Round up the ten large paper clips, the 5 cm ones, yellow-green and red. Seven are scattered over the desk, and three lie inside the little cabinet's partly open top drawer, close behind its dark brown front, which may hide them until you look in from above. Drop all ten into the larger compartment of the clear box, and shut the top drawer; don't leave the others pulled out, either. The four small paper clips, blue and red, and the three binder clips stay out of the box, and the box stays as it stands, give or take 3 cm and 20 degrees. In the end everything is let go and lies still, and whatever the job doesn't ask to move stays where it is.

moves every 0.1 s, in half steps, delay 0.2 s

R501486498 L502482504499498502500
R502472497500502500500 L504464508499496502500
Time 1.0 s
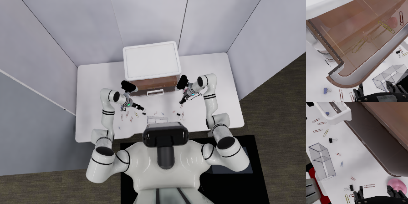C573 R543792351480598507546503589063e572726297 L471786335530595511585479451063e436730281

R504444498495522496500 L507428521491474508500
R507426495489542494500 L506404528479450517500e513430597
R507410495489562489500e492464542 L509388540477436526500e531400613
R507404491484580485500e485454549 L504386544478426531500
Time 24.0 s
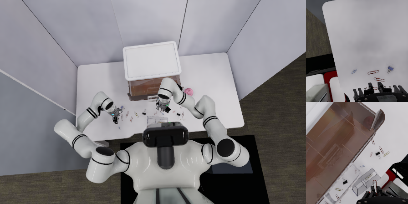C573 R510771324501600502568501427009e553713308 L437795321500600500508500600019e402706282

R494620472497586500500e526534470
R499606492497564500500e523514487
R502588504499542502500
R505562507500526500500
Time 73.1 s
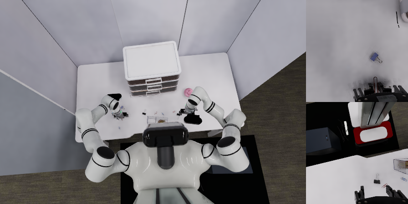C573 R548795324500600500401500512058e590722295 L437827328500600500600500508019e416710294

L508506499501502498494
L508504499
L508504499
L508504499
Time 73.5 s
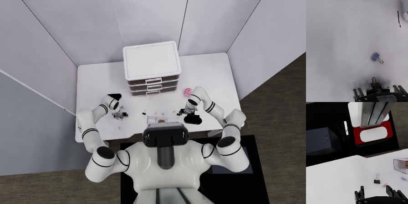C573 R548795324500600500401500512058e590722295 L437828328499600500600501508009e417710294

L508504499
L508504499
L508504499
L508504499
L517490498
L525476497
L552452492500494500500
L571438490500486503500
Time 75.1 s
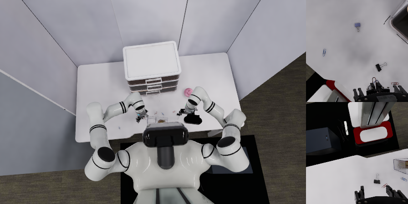C573 R548795324500600500401500512058e590722295 L479806322500600500557500582009e432710301

L603504482500450500500
L589512483500468500500
L556514490502482501500
L541512494500494500500
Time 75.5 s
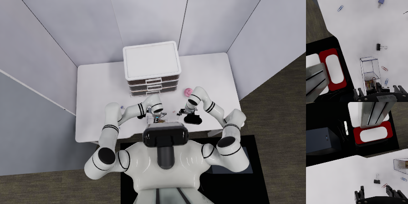C573 R548795324500600500401500512058e590722295 L502805318500600500514500599009e451714302

L516508500
L508500499e505490507
Le499490507
hold
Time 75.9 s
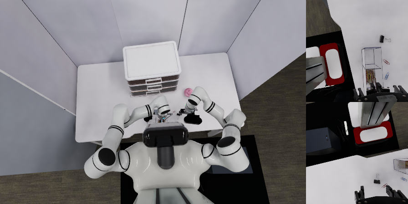C573 R548795324500600500401500512058e590722295 L508807317500600500508500600009e459714300

hold
hold
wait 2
L500500500500500500531
L500498500500500500531
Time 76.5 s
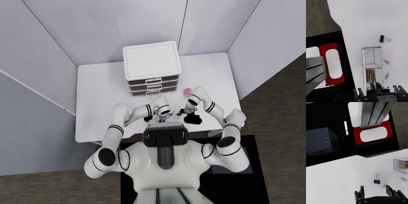C573 R548795324500600500401500512058e590722295 L508807317500600500508500600009e459713301

L500486500500500500522
L500474500500500500505
L499440502e488460529
L497414500e487446536
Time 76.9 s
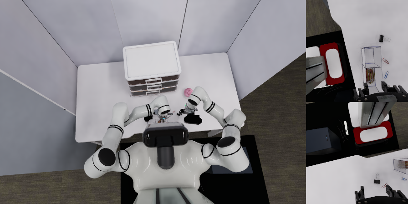C573 R548795324500600500401500512058e590722295 L509805317500600500508500600039e459712302

L495412503
L495422503
L496446502
L497466500
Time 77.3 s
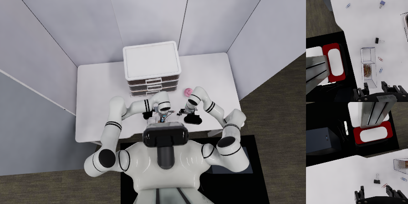C573 R548795324500600500401500512058e590722295 L509789317501600500508500600039e457704307

L497486500
L499496502
hold
hold
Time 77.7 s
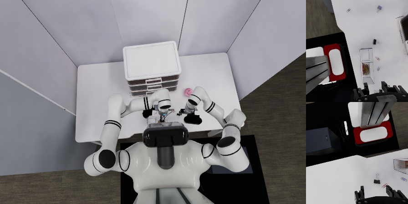C573 R548795324500600500401500512058e590722295 L509783317500600500508500600039e456701309

hold
hold
hold
hold
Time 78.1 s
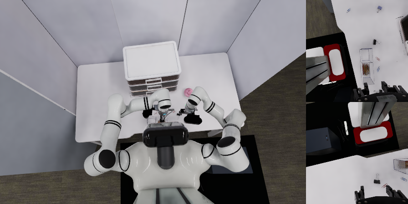C573 R548795324500600500401500512058e590722295 L508783317500600500508500600039e456701309

hold
hold
hold
hold
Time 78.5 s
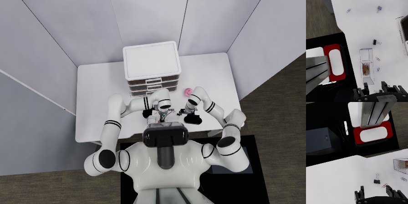C573 R548795324500600500401500512058e590722295 L508783317500600500508500600039e456701309

hold
hold
hold
hold
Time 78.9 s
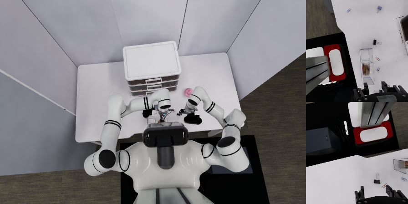C573 R548795324500600500401500512058e590722295 L508783317500600500508500600039e456701309

done
